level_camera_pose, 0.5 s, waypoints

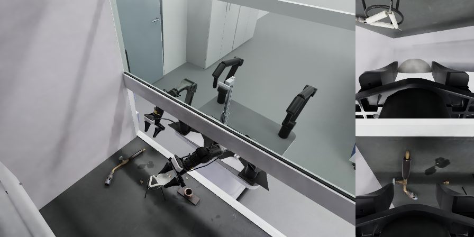R -173 1003 925, -38 81 -44, 75 0 -66, 70. L -66 916 541, -85 39 -37, 40 -1 -92, 66. Camera 1155, 0 69 73, 100 0 0
R457751481462581456575500434070 L483729385415539463540499408066

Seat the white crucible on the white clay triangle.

R457751481462581456576500434070 L470733398414544474529500404060
